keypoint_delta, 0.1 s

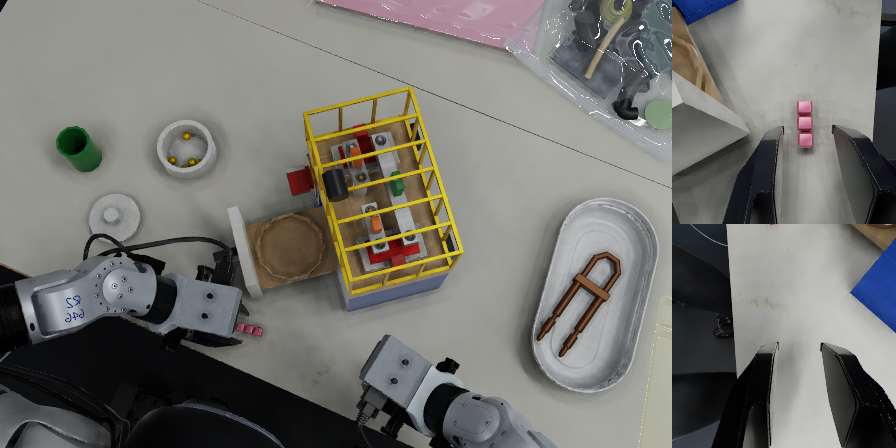R 43 878 65, -57 74 34, 52 0 86, 24. L -111 915 124, 66 73 -15, -22 0 -98, 28. Camera 940, 0 97 26, 100 0 0

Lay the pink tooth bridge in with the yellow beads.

R500500500497500496502500504 L505506502498502503497502494
